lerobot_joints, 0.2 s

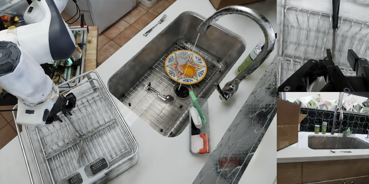R joints -23 -3 -53 -119 -3 117 -21, 117 -520 369, -3 2 -100, 81 58 -1, 35. Camera 367 -756 976, 3 46 -89, 100 -8 0
{"j1.pos": -23.3, "j2.pos": -2.8, "j3.pos": -53.2, "j4.pos": -119.4, "j5.pos": -3.2, "j6.pos": 116.5, "j7.pos": -21.2, "grip.pos": 40}

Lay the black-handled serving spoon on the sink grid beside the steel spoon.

{"j1.pos": -23.4, "j2.pos": -2.7, "j3.pos": -53.2, "j4.pos": -119.9, "j5.pos": -1.9, "j6.pos": 118.8, "j7.pos": -22.9, "grip.pos": 41}
